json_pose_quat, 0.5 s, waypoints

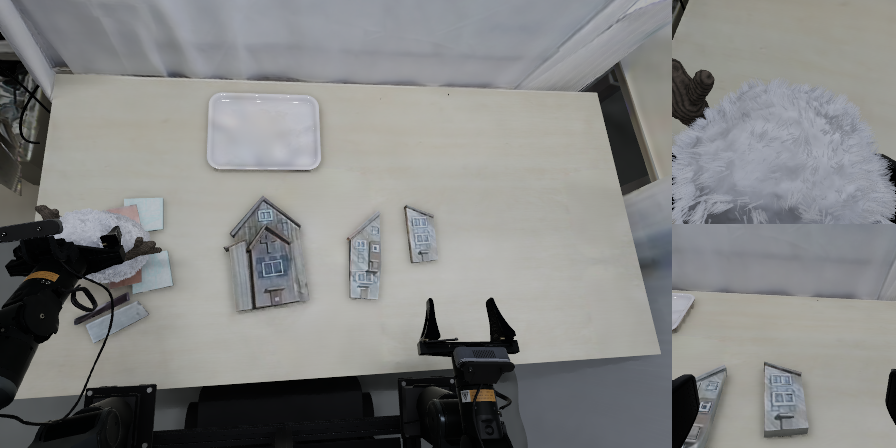R 184 -308 209, 97 -3 -25, 0 -100 9, 100. L 308 347 161, 67 9 -74, 15 -99 1, 100. Camera 154 -1 871, 25 -13 -96, -1 -99 13
{"right": {"position": [0.184, -0.308, 0.209], "rotation": [0.038, 0.791, 0.026, 0.609], "gripper": 0.100}, "left": {"position": [0.308, 0.347, 0.161], "rotation": [0.022, -0.930, -0.074, -0.360], "gripper": 0.100}}

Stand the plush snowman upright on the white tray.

{"left": {"position": [0.310, 0.348, 0.162], "rotation": [0.028, -0.926, -0.073, -0.370], "gripper": 0.051}}
